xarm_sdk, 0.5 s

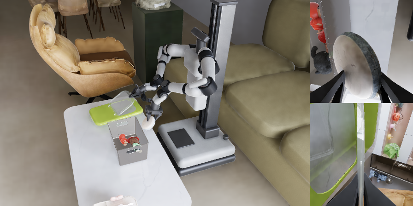R 404 -232 143, 87 -11 -48, 49 4 87, 5. L 376 138 187, 23 -1 -97, -97 3 -23, 44. Camera 870 1480 1294, -30 -77 -56, -93 36 0
right.set_servo_cartesian([404.3, -232.2, 142.9, 118.9, 4.9, 85.5])
right.set_gripper_position(47)
left.set_servo_cartesian([376.2, 137.6, 187.4, -166.5, -0.3, -92.1])
left.set_gripper_position(415)

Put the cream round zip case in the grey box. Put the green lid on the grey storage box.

right.set_servo_cartesian([408.3, -233.7, 150.1, 117.7, 5.2, 85.3])
right.set_gripper_position(0)
left.set_servo_cartesian([372.0, 138.5, 190.6, -167.6, -0.5, -91.5])
left.set_gripper_position(0)
